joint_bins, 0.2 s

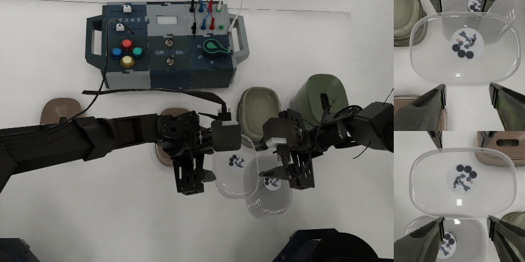R joints -6 -1 58 47 48 -133, 215 -201 112, -1 56 -83, 100 1 0, 47. L joints -51 15 31 -54 26 83, 210 -92 112, -2 -55 -83, -100 0 3, 48. Camera 4 -2 767, 39 -9 -92, -4 -100 8

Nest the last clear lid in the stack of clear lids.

80 132 130 104 143 101 179 108 145 102 151 123 88 187
